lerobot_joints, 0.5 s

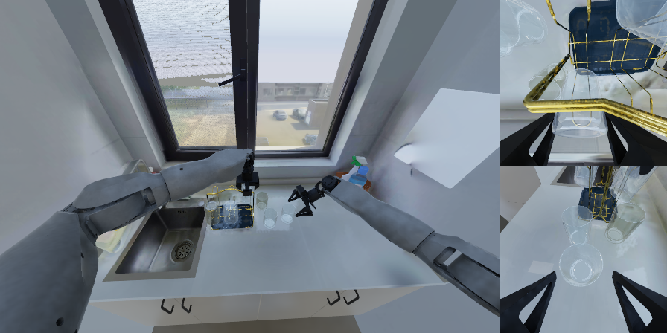R joints -48 -46 58 76 -24 -2 75, 619 -168 84, -13 76 -64, 98 18 1, 89. L joints 80 31 -89 -79 -23 -39 75, 692 68 145, 13 -2 -99, -1 100 -2, 68. Torso joints -310. Base. Camera 152 60 674, 82 0 -58, 0 -100 0
{"right_j1.pos": -47.9, "right_j2.pos": -46.3, "right_j3.pos": 57.6, "right_j4.pos": 76.2, "right_j5.pos": -24.0, "right_j6.pos": -2.4, "right_j7.pos": 75.1, "right_grip.pos": 99, "left_j1.pos": 79.5, "left_j2.pos": 30.9, "left_j3.pos": -89.0, "left_j4.pos": -79.1, "left_j5.pos": -23.5, "left_j6.pos": -38.8, "left_j7.pos": 74.5, "left_grip.pos": 75, "t1.pos": -310.0, "forward.pos": 0.0, "left.pos": 0.0, "turn_left.pos": 0.0}

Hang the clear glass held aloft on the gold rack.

{"right_j1.pos": -47.3, "right_j2.pos": -45.2, "right_j3.pos": 58.2, "right_j4.pos": 76.2, "right_j5.pos": -23.4, "right_j6.pos": -2.6, "right_j7.pos": 73.9, "right_grip.pos": 100, "left_j1.pos": 79.6, "left_j2.pos": 31.0, "left_j3.pos": -88.8, "left_j4.pos": -79.1, "left_j5.pos": -23.7, "left_j6.pos": -38.6, "left_j7.pos": 74.4, "left_grip.pos": 63, "t1.pos": -310.0, "forward.pos": -0.1, "left.pos": 0.0, "turn_left.pos": 0.0}
